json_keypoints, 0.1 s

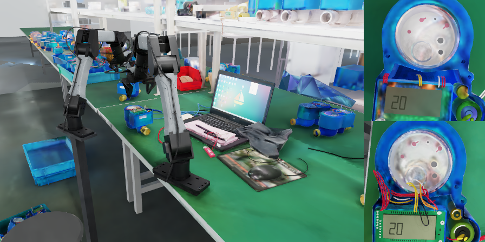R 204 101 183, 6 31 -95, 98 -19 0, 97. L 479 518 175, 43 18 -89, 39 -92 1, 98. Camera -626 -832 544, 72 59 -37, 64 -77 0
{"right": {"points": [197.2, 64.1, 296.7, 147.0, 112.3, 182.8, 261.4, 89.6, 182.5]}, "left": {"points": [427.3, 497.1, 281.7, 501.8, 464.0, 175.7, 455.7, 572.4, 174.9]}}

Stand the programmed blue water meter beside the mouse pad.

{"right": {"points": [203.0, 93.3, 271.7, 152.4, 142.0, 157.8, 268.1, 118.1, 157.5]}, "left": {"points": [465.2, 508.1, 261.9, 540.2, 474.6, 156.3, 495.7, 584.1, 156.1]}}
